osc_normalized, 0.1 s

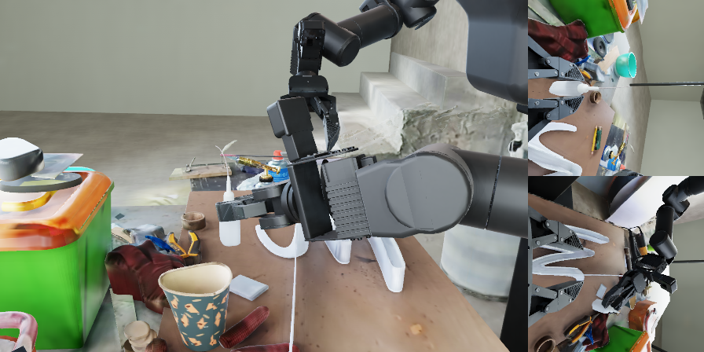R 271 -117 176, 4 85 -53, 100 -5 0, 55. L 408 26 116, 55 -75 -37, -80 -59 0, 28. Camera 399 690 399, -6 -94 -33, -100 6 1

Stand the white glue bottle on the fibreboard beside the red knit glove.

[0.000, 0.000, 0.000, 0.000, 0.000, 0.000, -0.04, 0.011, 0.008, -0.024, 0.002, 0.009, 0.014, 0.60]
